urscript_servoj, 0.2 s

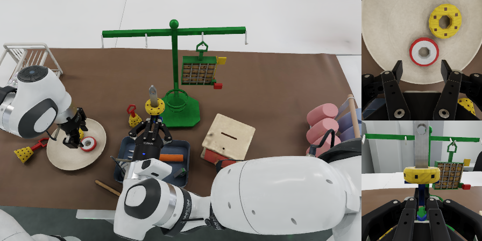R joints 60 15 17 -122 -98 91 135, 383 92 234, 99 -10 1, -10 -99 0, 12. L joints -40 -27 30 -155 19 130 -109, 379 375 80, 0 0 -100, 100 -1 0, 63. Camera -14 -2 856, 52 2 -85, 3 -100 0
servoj([1.0539, 0.2533, 0.2914, -2.1245, -1.7061, 1.5968, 2.3645]) # right
rq_move(219) # right
servoj([-0.6987, -0.4713, 0.5284, -2.6990, 0.3259, 2.2759, -1.9097]) # left
rq_move(72) # left

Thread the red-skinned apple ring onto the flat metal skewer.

rq_move(255) # right
servoj([-0.6987, -0.4713, 0.5284, -2.6997, 0.3260, 2.2771, -1.9097]) # left
rq_move(36) # left
